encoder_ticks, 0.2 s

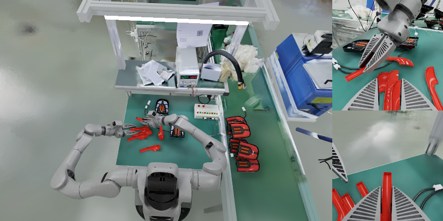R joints -31 -28 -55 -109 41 -54 12, 507 190 87, 29 73 -62, 93 -37 -1, 20. L joints 110 70 -26 -110 -42 11 -57, 412 233 113, 33 -75 -57, -91 -41 1, 45. Camera -165 -12 1384, 51 2 -86, 5 -100 1
1692,1731,1422,809,2520,1438,2184,20,3299,2845,1748,799,1573,2174,1405,45

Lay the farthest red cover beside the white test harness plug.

1727,1642,1401,787,2506,1494,2309,0,3166,2933,1881,833,1533,2144,1391,45
